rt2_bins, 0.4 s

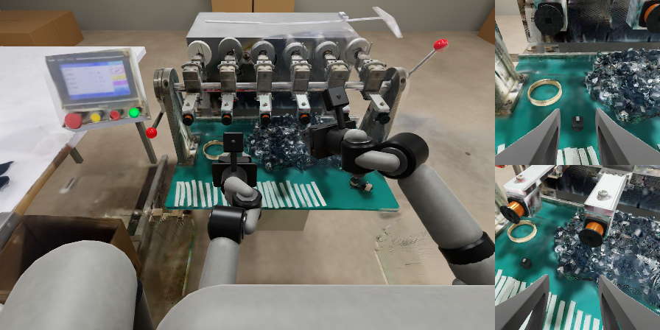R 540 -100 237, 84 33 -44, 36 -93 -1, 41. L 526 88 172, 98 0 -21, 0 -100 0, 30. Base. Camera 63 58 609, 70 0 -71, 0 -100 0

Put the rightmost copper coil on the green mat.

0 146 133 135 128 122 106 136 128 128 128 128 128 128 171 128 128 128
